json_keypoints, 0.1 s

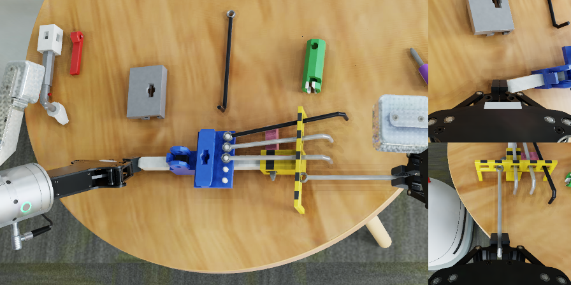R 478 -198 37, -1 65 -76, 100 2 0, 4. L 490 135 16, 42 -40 -81, -16 -92 37, 0. Camera 309 -208 715, 28 31 -91, 10 -95 -29
{"right": {"points": [479.2, -276.3, 127.8, 465.5, -198.1, 37.0, 489.8, -197.5, 37.1]}, "left": {"points": [440.1, 183.0, 113.8, 488.9, 125.8, 19.7, 492.0, 144.1, 12.3]}}

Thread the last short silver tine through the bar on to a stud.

{"right": {"points": [479.3, -269.8, 127.9, 467.7, -191.6, 37.1, 487.7, -191.1, 37.1]}}
